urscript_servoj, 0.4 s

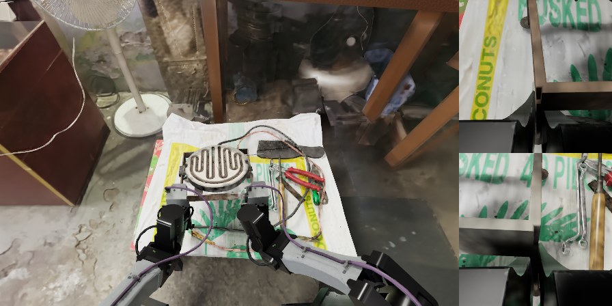R joints 44 78 30 17 39 18, 311 -61 108, 92 2 -40, 4 -100 4, 4. L joints -19 61 20 15 -15 -8, 311 166 109, 91 -3 -42, -3 -100 1, 4. Camera -50 15 854, 62 -1 -78, -3 -100 -2
servoj([0.7731, 1.3607, 0.5306, 0.2882, 0.6792, 0.3196]) # right
rq_move(244) # right
servoj([-0.3295, 1.0604, 0.3435, 0.2661, -0.2681, -0.1357]) # left
rq_move(244) # left

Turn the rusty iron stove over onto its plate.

servoj([0.8285, 1.2051, 0.9311, -0.6039, 0.6210, 0.5917]) # right
rq_move(254) # right
servoj([-0.3835, 0.9211, 0.7612, -0.5589, -0.2904, -0.2444]) # left
rq_move(255) # left
